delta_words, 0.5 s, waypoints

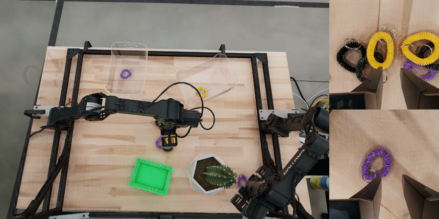R 337 914 -46, 2 100 2, -72 3 -70, 21. L 22 912 196, -2 100 0, 8 0 -100, 18. Camera 981, 1 96 29, 100 -1 0

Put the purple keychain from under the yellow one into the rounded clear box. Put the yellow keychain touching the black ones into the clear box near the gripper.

R right 1 down 43 away 2 ccw 1 open 1 L right 17 down 19 away 22 tipaway 1 cw 25 tipright 2 close 1
